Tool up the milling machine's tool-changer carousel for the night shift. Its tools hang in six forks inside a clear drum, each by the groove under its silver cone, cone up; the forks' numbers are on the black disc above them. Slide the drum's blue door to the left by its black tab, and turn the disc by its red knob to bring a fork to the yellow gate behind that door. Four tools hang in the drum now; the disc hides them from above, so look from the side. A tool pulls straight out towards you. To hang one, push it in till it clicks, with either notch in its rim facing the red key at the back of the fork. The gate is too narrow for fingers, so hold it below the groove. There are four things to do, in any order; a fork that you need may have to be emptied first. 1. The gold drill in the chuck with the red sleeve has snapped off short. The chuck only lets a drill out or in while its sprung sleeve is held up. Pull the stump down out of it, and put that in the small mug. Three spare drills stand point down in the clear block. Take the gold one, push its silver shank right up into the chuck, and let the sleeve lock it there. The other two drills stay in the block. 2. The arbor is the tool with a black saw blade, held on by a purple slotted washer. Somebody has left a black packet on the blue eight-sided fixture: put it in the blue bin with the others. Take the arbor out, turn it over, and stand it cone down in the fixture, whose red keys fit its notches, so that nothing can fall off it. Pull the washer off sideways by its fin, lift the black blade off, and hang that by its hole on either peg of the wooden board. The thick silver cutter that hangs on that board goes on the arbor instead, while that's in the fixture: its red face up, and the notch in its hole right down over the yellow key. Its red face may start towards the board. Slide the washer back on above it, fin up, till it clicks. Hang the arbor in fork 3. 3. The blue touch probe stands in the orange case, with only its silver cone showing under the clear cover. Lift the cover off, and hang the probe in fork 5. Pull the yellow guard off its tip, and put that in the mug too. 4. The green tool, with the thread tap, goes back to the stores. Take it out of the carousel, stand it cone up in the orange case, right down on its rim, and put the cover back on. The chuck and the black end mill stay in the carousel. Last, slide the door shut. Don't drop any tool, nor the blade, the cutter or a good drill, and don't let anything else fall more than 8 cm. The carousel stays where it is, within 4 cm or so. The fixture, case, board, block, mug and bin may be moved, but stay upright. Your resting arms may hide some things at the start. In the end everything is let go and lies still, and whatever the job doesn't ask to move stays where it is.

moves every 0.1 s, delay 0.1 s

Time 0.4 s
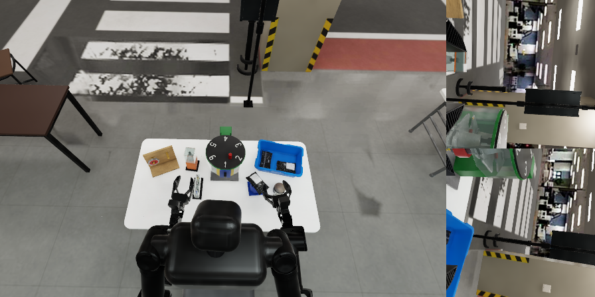C559 R567802376480524595596488523094e576782233 L454797383521494598598499479051e428792240

R493524507485492496500 L531479507496509503495
R494523508484492496500 L530480507496509503500e470503519
R495522509484492495500 L530480507495509503500e465504525
R494521509485492496500 L532481506495511504500
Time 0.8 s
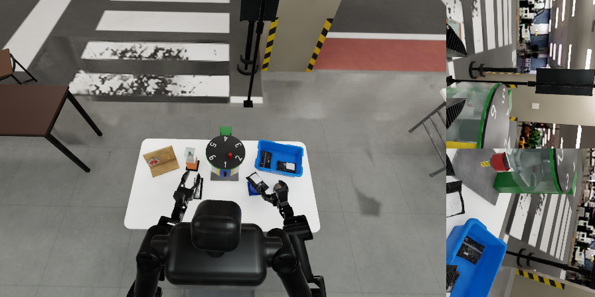C559 R565812378473545585593489535094e588782242 L464792386532502595595500468049e420793246

R493524508485492496500 L532480507496510503500
R494525508485492496500 L531482508496510503500
R494524509485492496500 L531483508495510503500e491510541
R494525509484493496500 L531483509495510504500e492510547
